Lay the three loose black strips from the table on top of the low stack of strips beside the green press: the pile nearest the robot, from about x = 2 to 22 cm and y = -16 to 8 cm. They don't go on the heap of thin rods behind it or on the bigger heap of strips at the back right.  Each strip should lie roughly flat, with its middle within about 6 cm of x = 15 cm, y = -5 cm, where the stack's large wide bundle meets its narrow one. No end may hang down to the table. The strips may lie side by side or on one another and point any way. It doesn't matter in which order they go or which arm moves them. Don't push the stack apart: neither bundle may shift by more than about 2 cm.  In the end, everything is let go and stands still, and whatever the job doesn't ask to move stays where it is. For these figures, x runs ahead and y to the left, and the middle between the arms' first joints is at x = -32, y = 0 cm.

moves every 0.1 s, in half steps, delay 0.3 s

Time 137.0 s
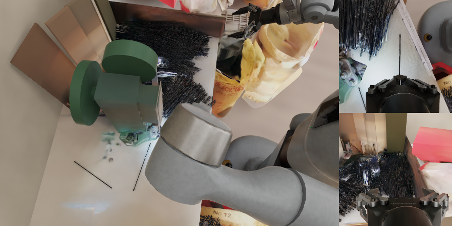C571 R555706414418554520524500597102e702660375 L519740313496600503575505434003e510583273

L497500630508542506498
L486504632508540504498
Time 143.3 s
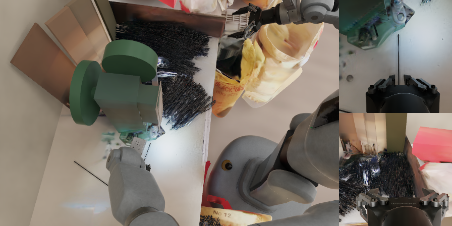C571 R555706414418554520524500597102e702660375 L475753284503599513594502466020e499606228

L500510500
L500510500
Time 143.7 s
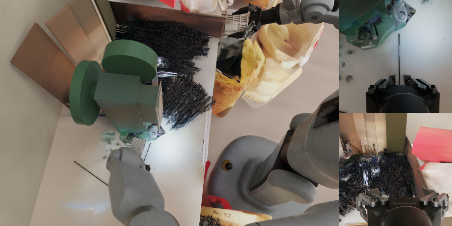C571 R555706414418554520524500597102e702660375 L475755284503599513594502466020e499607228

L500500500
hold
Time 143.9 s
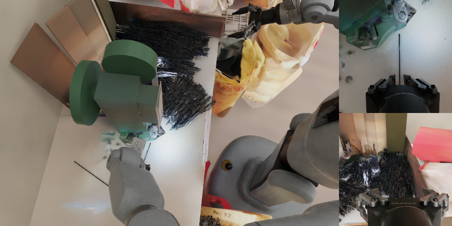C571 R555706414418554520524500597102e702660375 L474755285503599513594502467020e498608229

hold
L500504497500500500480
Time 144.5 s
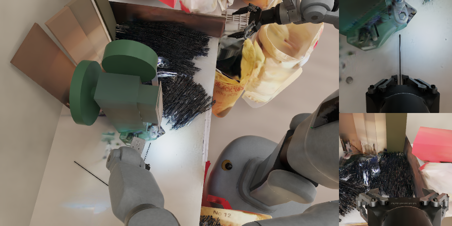C571 R555706414418554520524500597102e702660375 L474755285503599513594502466003e498608229

L500476497
L500452500
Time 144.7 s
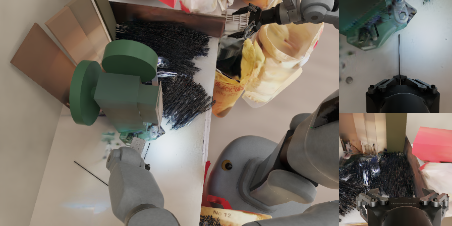C571 R555706414418554520524500597102e702660375 L474755285503599513594502466003e498608229

L500438500
L502460499
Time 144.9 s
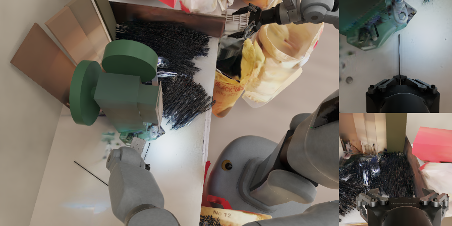C571 R555706414418554520524500597102e702660375 L474753285503599513594502466003e499606228

L503488497
L505502493
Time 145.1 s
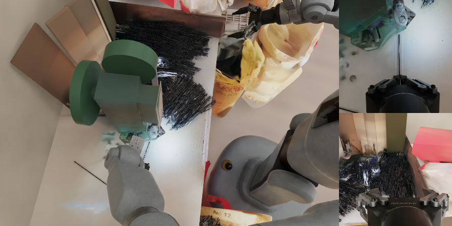C571 R555706414418554520524500597102e702660375 L474746285502599513594502466003e500602226

L502502496
hold
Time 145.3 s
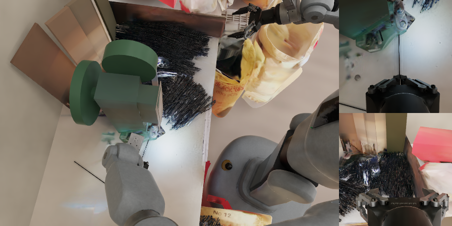C571 R555706414418554520524500597102e702660375 L474746285503599513594502466003e500601226

hold
hold
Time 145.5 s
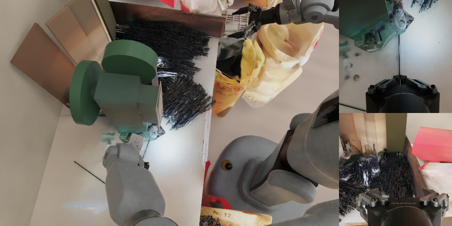C571 R555706414418554520524500597102e702660375 L475746285502599513594502466003e500601225

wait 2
L524496501500502500497
L547490503501504502497
L584484513503514503497
L607480522504522507497
L627478542505530509497
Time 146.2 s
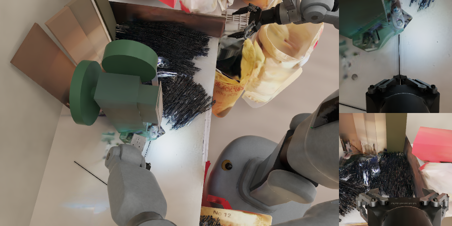C571 R555706414418554520524500597102e702660375 L478745285502599513594503465003e500600224

L631478557505536509497e500472537
L621480581508540509497e494474570
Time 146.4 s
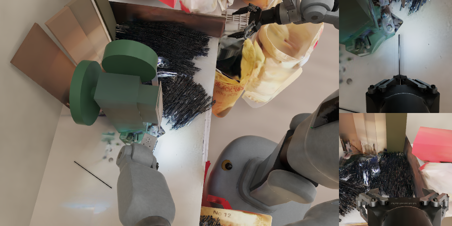C571 R555706414418554520524500597102e702660375 L487743287499599514591507459003e501598222

L606484591509542511497
L585488604509542511497
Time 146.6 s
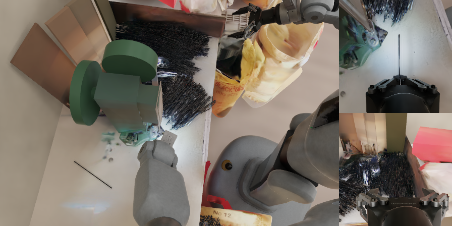C571 R555706414418554520524500597102e702660375 L499741292496599516585512449003e501596225

L571492615511542509497
L546496626512540511497e506496615
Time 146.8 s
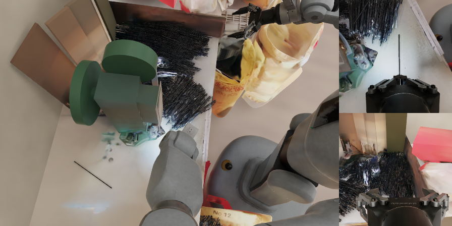C571 R555706414418554520524500597102e702660375 L509739301494598520576517437003e500594233

L533500629512538508497e513496615
L507502633512536508497
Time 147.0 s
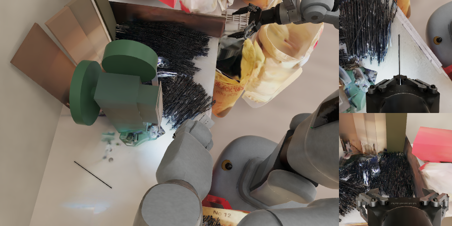C571 R555706414418554520524500597102e702660375 L516739313494597524565522427003e500594243

L487506631512532508497
L471520611509524508497
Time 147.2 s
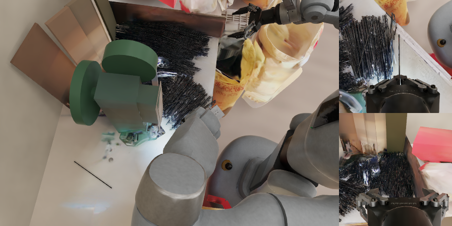C571 R555706414418554520524500597102e702660375 L521739329496595530550528418003e501594257

L461532587507518505497e498554535
L469536547504508502497e491558508
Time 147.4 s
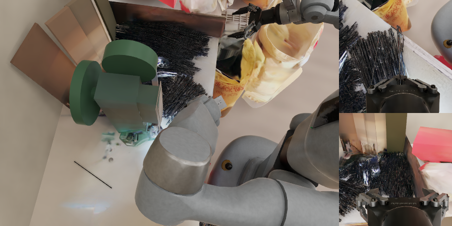C571 R555706414418554520524500597102e702660375 L520740339497594534542532415003e503595263

L479532525
L492518509
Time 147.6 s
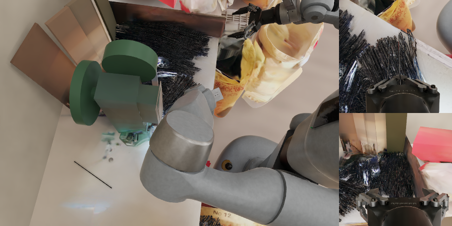C571 R555706414418554520524500597102e702660375 L516744348498593536534535412003e503601268

L498504507
L500498506
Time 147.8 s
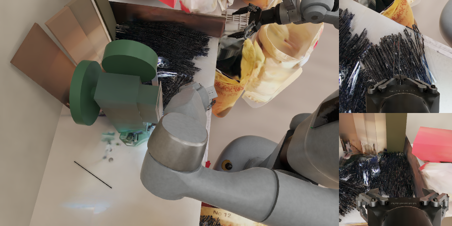C571 R555706414418554520524500597102e702660375 L515747350498593537534535413003e502604268

L501498504
L501498504
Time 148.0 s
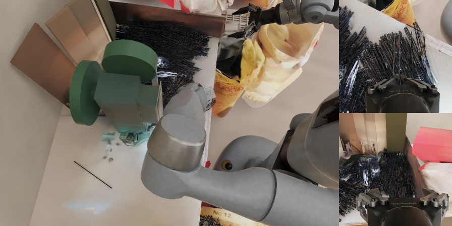C571 R555706414418554520524500597102e702660375 L514747350498593537535535413003e502605268

L501498504
L501498504
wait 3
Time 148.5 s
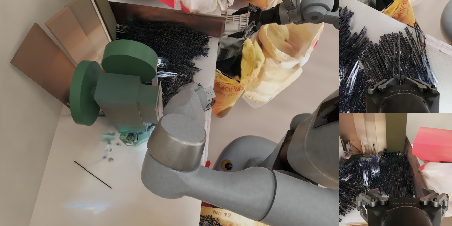C571 R555706414418554520524500597102e702660375 L515747350498593537534535413003e502605268

hold
L500498500500500500514
L500496500500500500508
L503480487500502500505
L508464475e489482459
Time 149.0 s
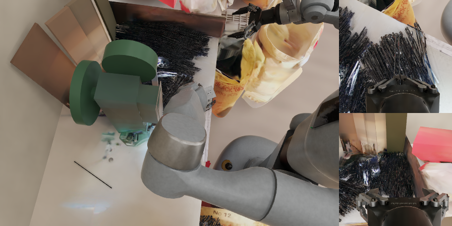C571 R555706414418554520524500597102e702660375 L514747351498593537534536413005e502605268

L511464433494508500514e487472432
L521470401493514498514
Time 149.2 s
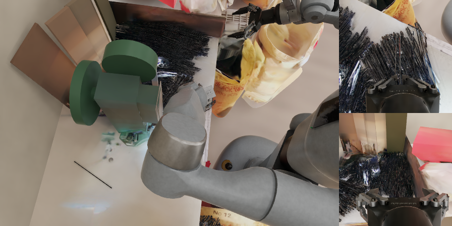C571 R555706414418554520524500597102e702660375 L515745350498593537534536413011e502604267

L519480374492518499511
L517490358490522498500
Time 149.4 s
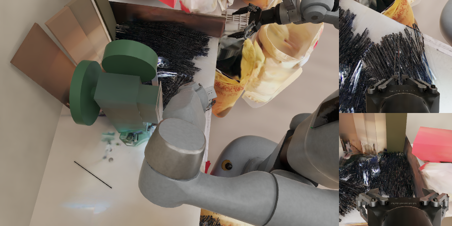C571 R555706414418554520524500597102e702660375 L515740343499593536530535411018e501599259

L504500353487524497500
L488504356487526500500
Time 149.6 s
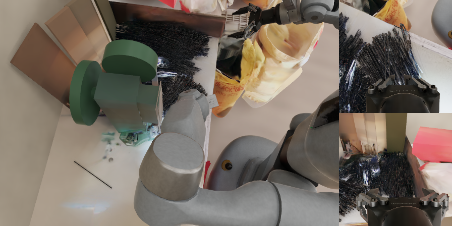C571 R555706414418554520524500597102e702660375 L516738330501594533523532408025e501594252

L457506369488528502500e507478418
L433510376487526500500e507490421
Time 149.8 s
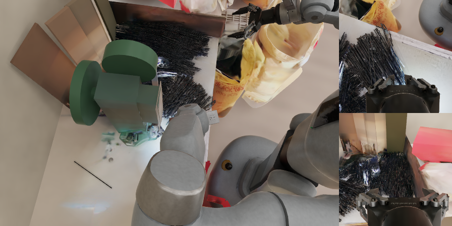C571 R555706414418554520524500597102e702660375 L516738319504595530517529406025e501591246

L399510405487524503500
L379510424488528505500
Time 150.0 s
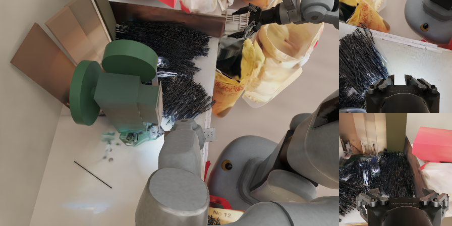C571 R555706414418554520524500597102e702660375 L513738305507596526505525403025e502588238

L362510441489528509500
L355512449489526509500e493522504
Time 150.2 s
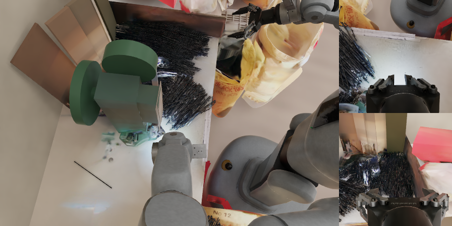C571 R555706414418554520524500597102e702660375 L502740293510598519492520402025e503587233

L356514462489528509500e488534513
L351514469491526508500
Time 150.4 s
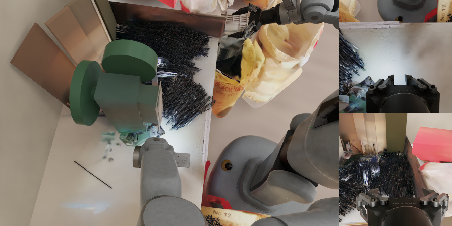C571 R555706414418554520524500597102e702660375 L488741287509599514480516403025e502588234

L350512474492524509500
L347512477493524511500
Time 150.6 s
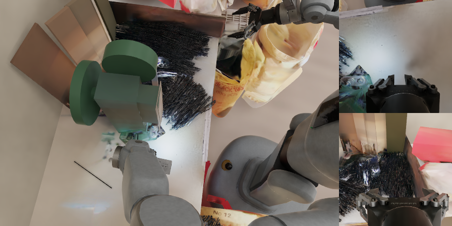C571 R555706414418554520524500597102e702660375 L478742284509599511472513405025e501590235

L350516480492524509500
L350518480492520509500
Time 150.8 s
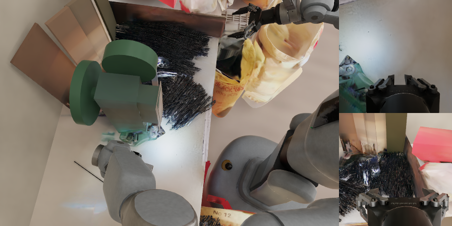C571 R555706414418554520524500597102e702660375 L464743282507599507462509408025e500595238

L362522485495516509500
L375526479495514509500
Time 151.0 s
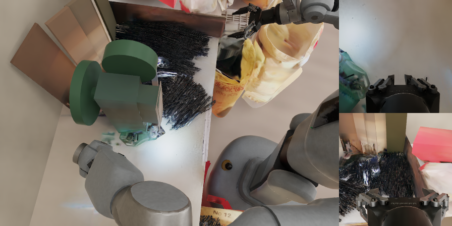C571 R555706414418554520524500597102e702660375 L447745280506600503451506413025e498603245

L410526477492510509500
L436524480494506508500
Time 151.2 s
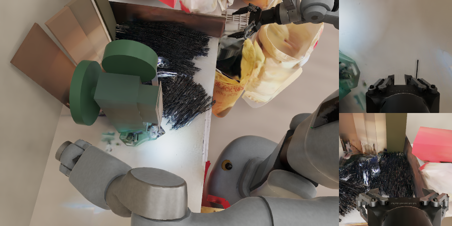C571 R555706414418554520524500597102e702660375 L438748280505600503448505415025e499609255

L470514489
L488504489
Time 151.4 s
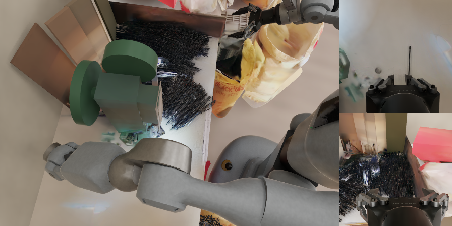C571 R555706414418554520524500597102e702660375 L429751278502600502445503417025e501618266

L493498495
L499502496e498496494
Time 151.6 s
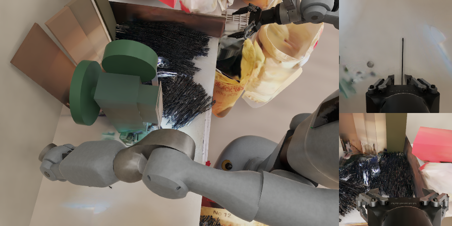C571 R555706414418554520524500597102e702660375 L426752278501600502444502417025e503624271

L502504493e494492487
hold
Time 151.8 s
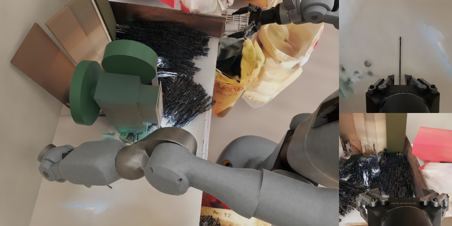C571 R555706414418554520524500597102e702660375 L425752278500600501443501418025e503625272

L499500493
L502504496e496494493
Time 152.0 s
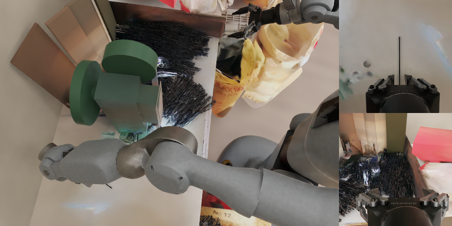C571 R555706414418554520524500597102e702660375 L425752278500600502444502417025e503625272

Le495492488
L498498504
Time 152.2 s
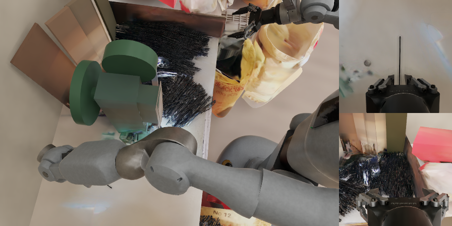C571 R555706414418554520524500597102e702660375 L425752277500600501444501417025e503625272

hold
Le498494494
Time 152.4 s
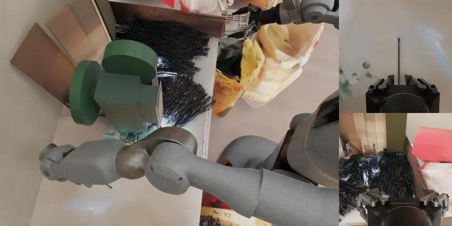C571 R555706414418554520524500597102e702660375 L425752277500600501444501417025e503625271

Le495492491
Le495492491
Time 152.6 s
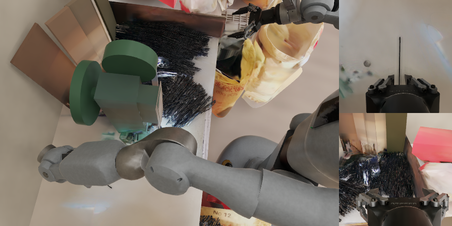C571 R555706414418554520524500597102e702660375 L425752277500600501444501417025e503625272

Le495492491
Le495492491
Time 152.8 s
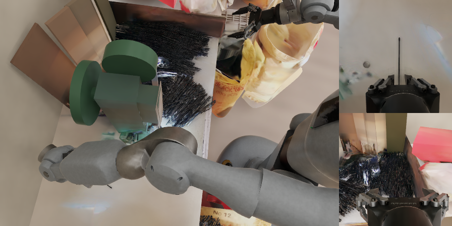C571 R555706414418554520524500597102e702660375 L426753277501600501444501417025e503625272

Le495492491
Le495492491
